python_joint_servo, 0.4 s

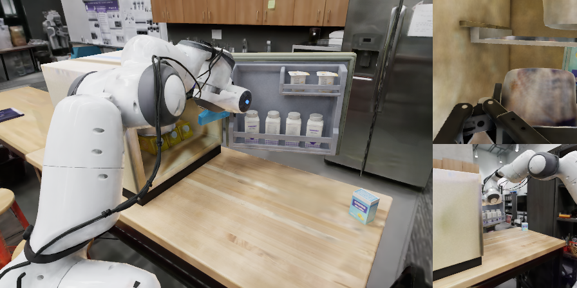R joints 18 29 -11 -86 106 118 -117, 774 313 327, 39 92 -7, -92 40 0, 75. Camera -130 -322 622, 78 44 -44, 47 -88 -4
arm.servo_j([0.322, 0.500, -0.200, -1.509, 1.850, 2.054, -2.039])
arm.gripper.move(0.075)

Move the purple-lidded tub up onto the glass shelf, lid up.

arm.servo_j([0.344, 0.583, -0.171, -1.398, 1.900, 2.098, -2.039])
arm.gripper.move(0.035)
